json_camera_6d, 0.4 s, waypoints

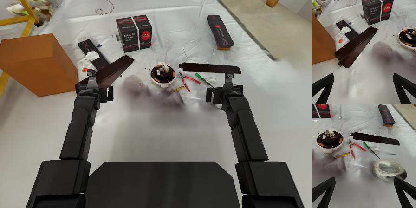R 295 -68 647, 7 -43 90, 99 -6 -11, 99. L -264 -77 640, -13 -46 88, 98 5 17, 99. Base. Camera 889, 1 -50 -87
{"right": {"position": [0.295, -0.068, 0.647], "rotation": [-0.105, -0.900, -0.424, 0.992, -0.064, -0.111], "gripper": 0.099}, "left": {"position": [-0.264, -0.077, 0.640], "rotation": [0.124, -0.887, -0.445, 0.984, 0.053, 0.169], "gripper": 0.099}, "base": [0.000, 0.000, 0.000]}

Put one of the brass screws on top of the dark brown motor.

{"right": {"position": [0.295, -0.068, 0.647], "rotation": [-0.105, -0.900, -0.424, 0.992, -0.064, -0.111], "gripper": 0.099}, "left": {"position": [-0.264, -0.077, 0.640], "rotation": [0.124, -0.887, -0.445, 0.984, 0.053, 0.169], "gripper": 0.099}, "base": [0.020, 0.006, -0.010]}
